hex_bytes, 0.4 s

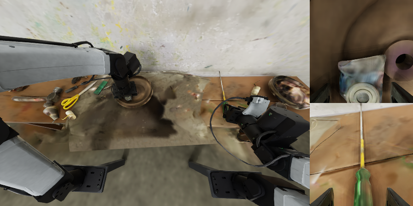R 373 388 183, 22 48 85, 97 0 -25, 57. L -163 408 268, -17 97 15, 96 13 24, 63. Camera 451, -1 88 47, 100 2 0

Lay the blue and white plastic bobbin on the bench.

8008008008008008006F67F280A8398008008005C8
